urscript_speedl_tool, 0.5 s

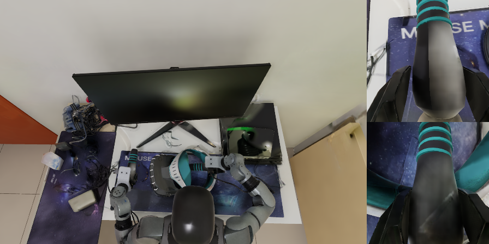R 131 974 233, -50 87 4, 3 -3 100, 42. L -251 974 201, 6 70 71, 99 6 -14, 53. Camera 1047, 0 90 44, 100 0 0

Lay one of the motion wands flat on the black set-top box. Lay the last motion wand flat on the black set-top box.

speedl(in_tool([-0.090, 0.051, -0.187, -0.37, -0.03, 0.58]), a=5) # right
rq_move(255) # right
speedl(in_tool([0.234, 0.117, 0.026, -0.35, 0.50, 1.01]), a=5) # left
rq_move(217) # left
